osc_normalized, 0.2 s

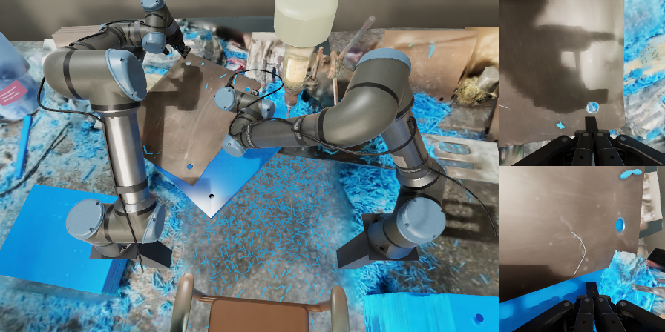R 545 -12 35, 54 -32 -78, 67 -39 62, 1. L 787 309 97, 23 -10 -97, 60 80 6, 1. Camera -228 -15 1005, 45 2 -89, 1 -100 -2

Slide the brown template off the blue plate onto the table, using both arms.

[0.001, -0.001, -0.002, 0.000, 0.000, 0.000, 1.00, 0.253, -0.190, -0.045, -0.029, 0.022, 0.079, 1.00]
